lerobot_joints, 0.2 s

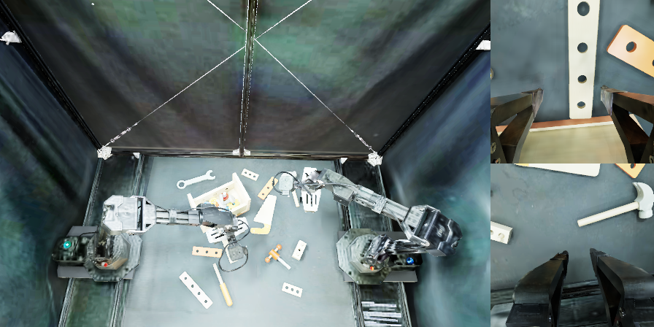R joints -36 -14 28 0 67 -31, 179 -224 166, 9 11 -99, 99 -8 8, 22. L joints 9 23 8 0 59 76, 72 49 30, 0 1 -100, -38 93 1, 58. Camera -225 26 1227, 45 -3 -89, 1 -100 4
{"right_j1.pos": -35.7, "right_j2.pos": -14.0, "right_j3.pos": 28.1, "right_j4.pos": 0.2, "right_j5.pos": 66.8, "right_j6.pos": -31.1, "right_grip.pos": 37, "left_j1.pos": 8.6, "left_j2.pos": 23.1, "left_j3.pos": 8.4, "left_j4.pos": 0.0, "left_j5.pos": 58.8, "left_j6.pos": 75.9, "left_grip.pos": 99}

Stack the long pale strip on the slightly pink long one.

{"right_j1.pos": -35.7, "right_j2.pos": -14.0, "right_j3.pos": 28.1, "right_j4.pos": 0.2, "right_j5.pos": 66.8, "right_j6.pos": -31.1, "right_grip.pos": 38, "left_j1.pos": 7.8, "left_j2.pos": 21.6, "left_j3.pos": 10.0, "left_j4.pos": 0.2, "left_j5.pos": 57.8, "left_j6.pos": 74.2, "left_grip.pos": 100}
